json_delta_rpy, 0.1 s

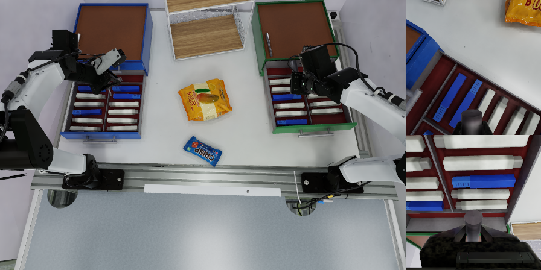R 319 -285 149, 57 0 -82, -2 100 -2, 21. L 310 330 159, 33 -49 -81, -85 -52 -3, 17. Camera -162 28 898, 35 1 -94, 1 -100 0

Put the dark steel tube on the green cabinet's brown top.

{"right": {"position": {"x": 13.3, "y": -1.8, "z": 0.4}, "rotation": {"roll": 0.1, "pitch": 0.0, "yaw": 0.1}, "grip": 0.09}, "left": {"position": {"x": 13.8, "y": 1.6, "z": 1.3}, "rotation": {"roll": -0.1, "pitch": 0.0, "yaw": 2.2}, "grip": 0.04}}
